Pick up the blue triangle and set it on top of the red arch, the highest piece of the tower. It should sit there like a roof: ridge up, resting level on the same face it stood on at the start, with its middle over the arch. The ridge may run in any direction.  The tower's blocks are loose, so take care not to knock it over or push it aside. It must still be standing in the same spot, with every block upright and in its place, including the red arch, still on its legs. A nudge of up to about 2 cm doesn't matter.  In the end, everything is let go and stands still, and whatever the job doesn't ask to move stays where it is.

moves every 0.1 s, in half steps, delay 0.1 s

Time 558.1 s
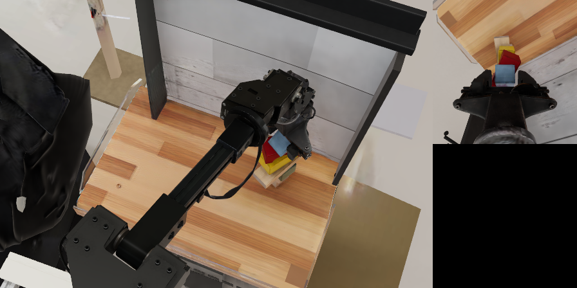C564 R524677334515599508443502582045

R495436494500500500507
R492416491
R495440494
R499476498
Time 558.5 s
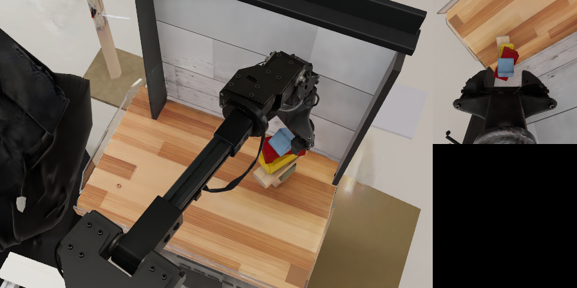C564 R523666333514599507444502583055

R497494497
R499498498
R499498498
R497498497
hold
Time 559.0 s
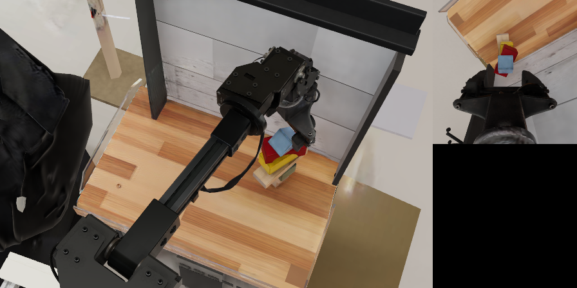C564 R523664333515599508443502582055

hold
hold
hold
hold
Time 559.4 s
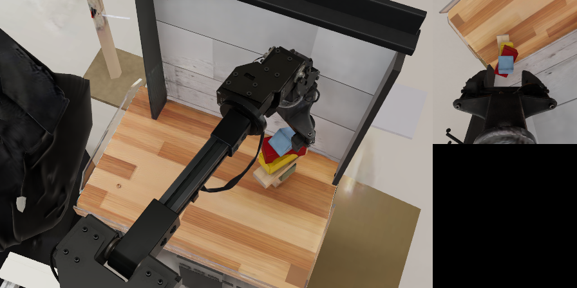C564 R523664333514599508443502582055

hold
hold
hold
hold
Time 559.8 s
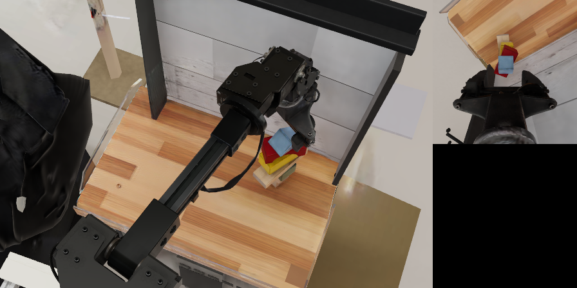C564 R523664333514599508443502582055

hold
hold
hold
hold
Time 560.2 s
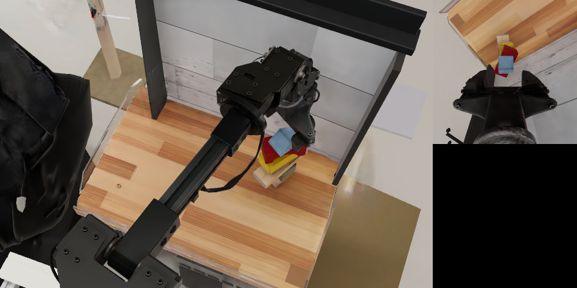C564 R523664333514599508443502582055

hold
hold
hold
hold
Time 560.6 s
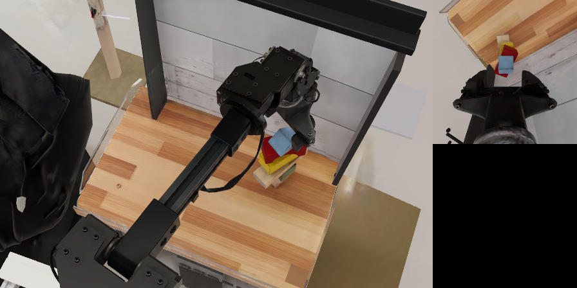C564 R523664333514599508443502582055

done
